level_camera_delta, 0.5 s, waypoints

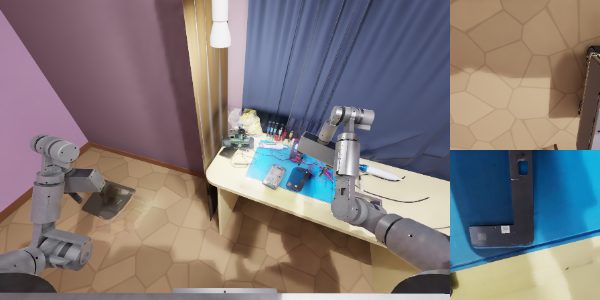R 393 694 578, 0 100 0, 78 0 -63, 96. L -533 691 411, 1 100 -3, 100 -1 -1, 96. Base. Camera 803, 0 71 71, 100 0 0

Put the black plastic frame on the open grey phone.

R496578502500497500501 L500500500
